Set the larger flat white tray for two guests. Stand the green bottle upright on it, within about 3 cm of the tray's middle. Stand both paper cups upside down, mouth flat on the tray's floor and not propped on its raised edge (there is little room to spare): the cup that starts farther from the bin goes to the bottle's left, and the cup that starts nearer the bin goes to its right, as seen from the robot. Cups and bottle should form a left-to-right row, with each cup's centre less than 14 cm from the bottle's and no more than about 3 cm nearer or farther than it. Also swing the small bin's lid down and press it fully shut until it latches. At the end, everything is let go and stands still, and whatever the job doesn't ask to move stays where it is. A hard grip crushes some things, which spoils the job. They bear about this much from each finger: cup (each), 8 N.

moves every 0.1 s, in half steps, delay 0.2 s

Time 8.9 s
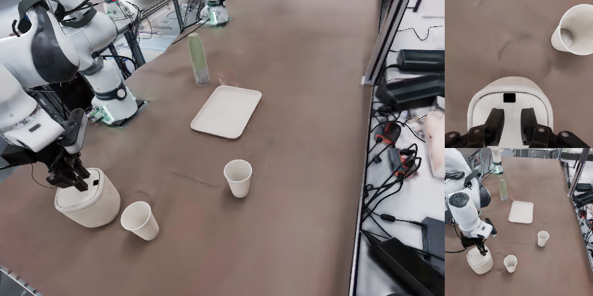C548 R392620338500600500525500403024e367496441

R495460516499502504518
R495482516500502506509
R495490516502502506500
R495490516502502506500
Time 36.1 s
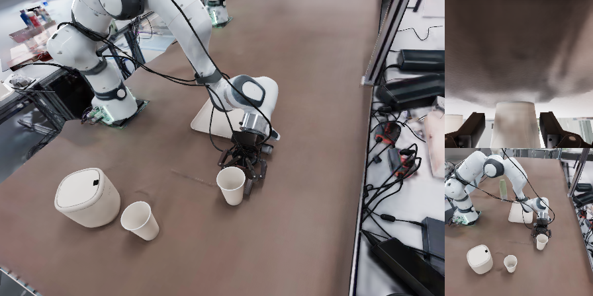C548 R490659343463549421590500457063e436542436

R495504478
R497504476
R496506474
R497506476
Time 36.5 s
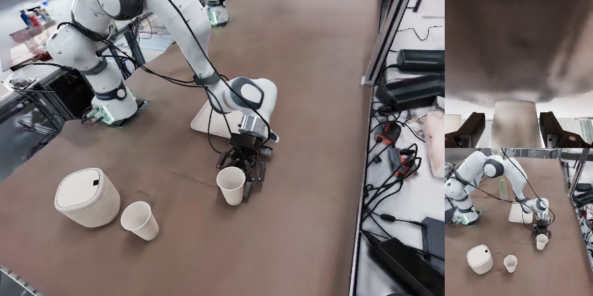C548 R489659341463549421590500457063e436542435

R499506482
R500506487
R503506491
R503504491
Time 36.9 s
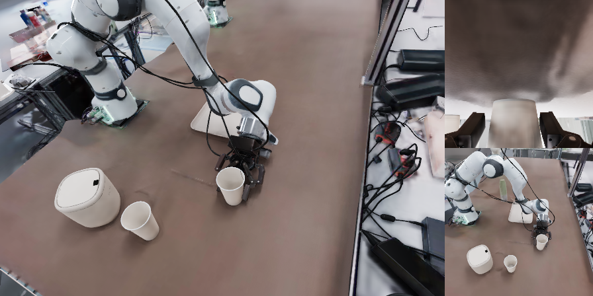C548 R488659339463549421590499457063e436542434

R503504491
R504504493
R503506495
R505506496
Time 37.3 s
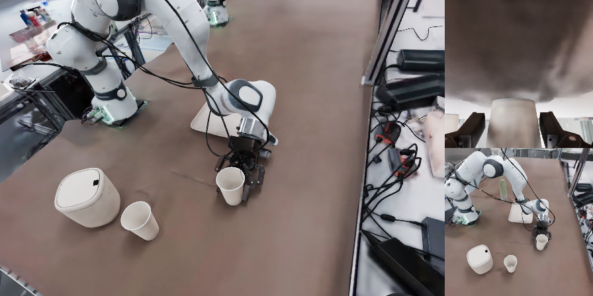C548 R488659338463549421591500458063e436542434

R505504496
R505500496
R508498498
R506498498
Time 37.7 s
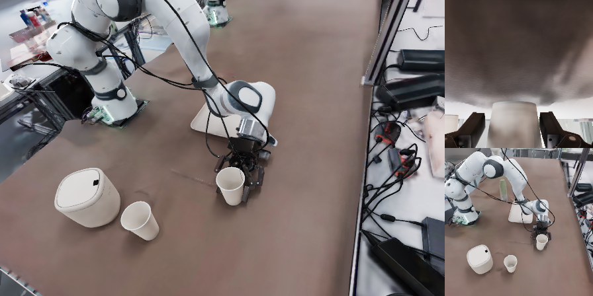C548 R487660338463549421591501458063e436543434

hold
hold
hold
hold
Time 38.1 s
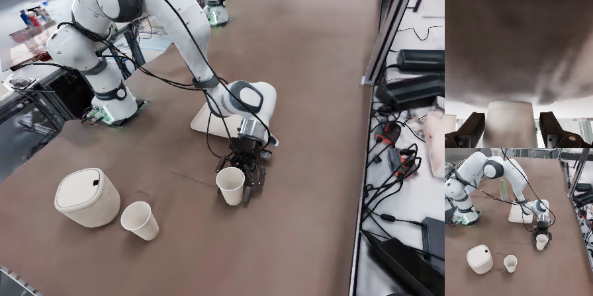C548 R488659338464549421591501459063e436543434

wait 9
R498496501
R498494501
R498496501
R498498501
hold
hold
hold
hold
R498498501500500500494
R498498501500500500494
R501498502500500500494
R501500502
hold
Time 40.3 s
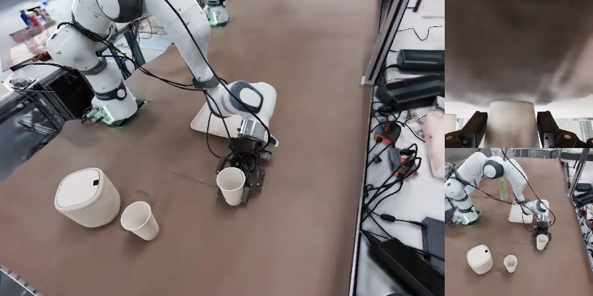C548 R488659338463548421591501458057e436543434

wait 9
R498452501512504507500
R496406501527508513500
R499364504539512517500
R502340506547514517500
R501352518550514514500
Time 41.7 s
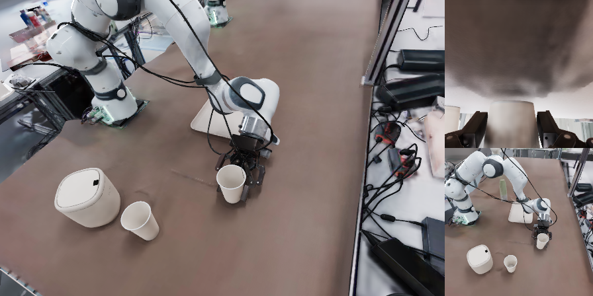C548 R488653338459550424590508457057e435541434

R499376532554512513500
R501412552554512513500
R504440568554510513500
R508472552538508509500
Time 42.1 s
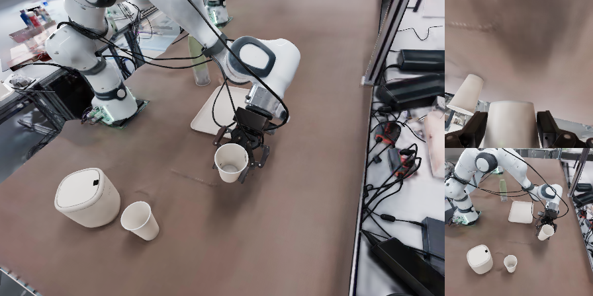C548 R487629341449562441585527455057e429531432

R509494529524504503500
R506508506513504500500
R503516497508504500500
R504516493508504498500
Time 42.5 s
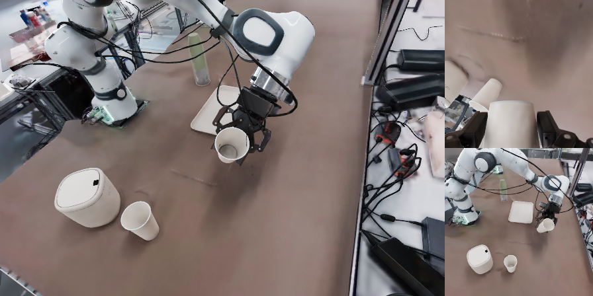C548 R488622349444568453582539458057e428530432

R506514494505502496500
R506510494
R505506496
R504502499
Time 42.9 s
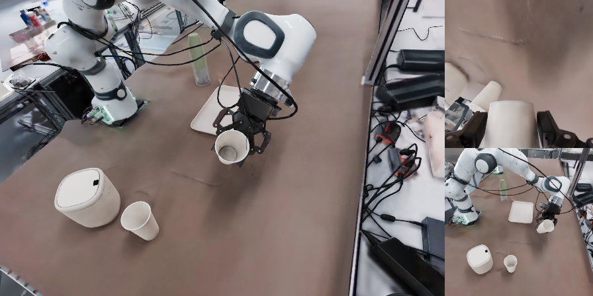C548 R487623349443569456582540459057e428531431

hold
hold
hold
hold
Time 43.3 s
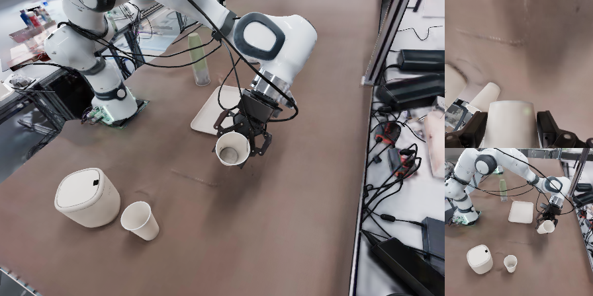C548 R488624348444570456582540459057e428532430

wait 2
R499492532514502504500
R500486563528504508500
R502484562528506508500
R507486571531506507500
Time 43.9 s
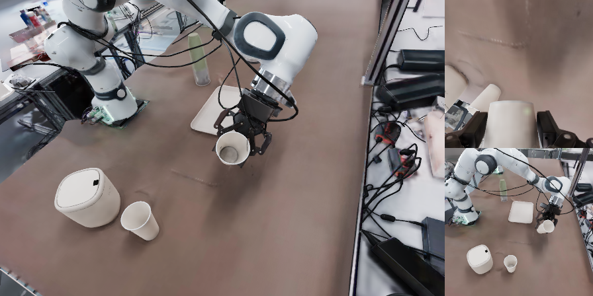C548 R488624350443571459581542460057e428532430

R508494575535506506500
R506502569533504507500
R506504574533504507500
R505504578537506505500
